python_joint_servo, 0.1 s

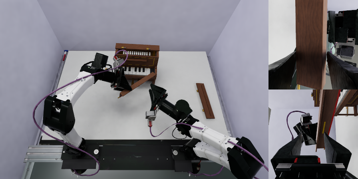R joints 40 57 19 41 -15 -89, 266 -73 259, 59 81 3, 2 3 -100, 54. L joints -20 97 79 -38 62 -19, 285 45 232, -3 -92 -38, -34 -35 87, 55. Camera -159 19 971, 51 -1 -86, 1 -100 1
right.servo_j([0.693, 0.989, 0.329, 0.707, -0.254, -1.545])
right.gripper.move(0.054)
left.servo_j([-0.346, 1.685, 1.375, -0.664, 1.082, -0.332])
left.gripper.move(0.055)

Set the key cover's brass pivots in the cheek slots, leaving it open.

right.servo_j([0.706, 1.051, 0.360, 0.770, -0.277, -1.584])
right.gripper.move(0.055)
left.servo_j([-0.345, 1.690, 1.425, -0.642, 1.158, -0.333])
left.gripper.move(0.014)
